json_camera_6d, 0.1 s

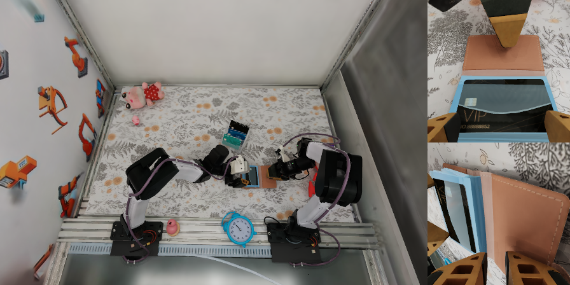R 242 145 961, -69 42 60, 73 35 59, 14. L 138 136 963, 88 22 42, 1 88 -48, 65. Camera 946, -1 -48 -87
{"right": {"position": [0.242, 0.145, 0.961], "rotation": [-0.041, -0.839, 0.543, 0.727, 0.347, 0.592], "gripper": 0.014}, "left": {"position": [0.138, 0.136, 0.963], "rotation": [0.479, -0.426, -0.767, 0.010, 0.877, -0.480], "gripper": 0.065}}

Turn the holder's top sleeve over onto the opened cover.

{"right": {"position": [0.233, 0.137, 0.964], "rotation": [-0.017, -0.867, 0.498, 0.715, 0.338, 0.612], "gripper": 0.013}, "left": {"position": [0.128, 0.147, 0.977], "rotation": [0.501, -0.431, -0.751, 0.004, 0.868, -0.496], "gripper": 0.066}}
